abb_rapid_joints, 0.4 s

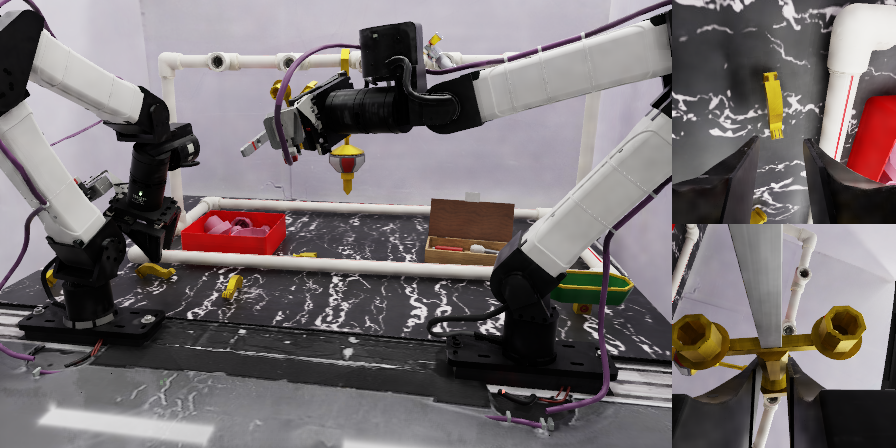R joints 77 54 37 12 17 -104, 158 13 318, 50 86 -9, -20 22 95, 21. L joints -13 63 35 -55 -24 -108, 189 299 58, 20 36 -91, 97 6 23, 38. Camera -589 -155 383, 94 15 -31, 16 -99 0
T_ROB_R: MoveAbsJ [77.0,53.8,36.9,11.6,17.0,-104.4], vmax, fine, tool0;
T_ROB_R: g_MoveTo 20.5;
T_ROB_L: MoveAbsJ [-13.2,63.5,35.4,-55.2,-23.7,-107.6], vmax, fine, tool0;
T_ROB_L: g_MoveTo 38.4;

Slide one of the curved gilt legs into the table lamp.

T_ROB_R: MoveAbsJ [77.1,53.8,37.0,11.0,16.9,-104.5], vmax, fine, tool0;
T_ROB_R: g_MoveTo 5.8;
T_ROB_L: MoveAbsJ [-11.7,68.5,36.4,-55.1,-24.0,-107.5], vmax, fine, tool0;
T_ROB_L: g_MoveTo 37.5;
